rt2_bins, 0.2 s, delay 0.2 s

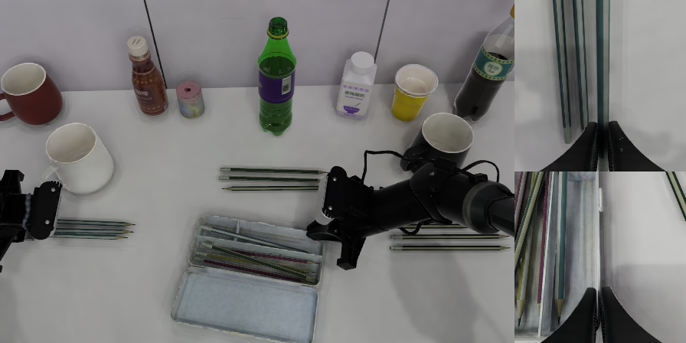R 339 -82 29, 12 65 -75, 98 -20 -1, 2. L 333 364 44, 19 1 -98, -98 4 -19, 6. Camera 5 1 713, 55 1 -84, 0 -100 -1

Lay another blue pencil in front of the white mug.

0 128 128 128 128 128 128 255 128 129 125 128 128 128 255
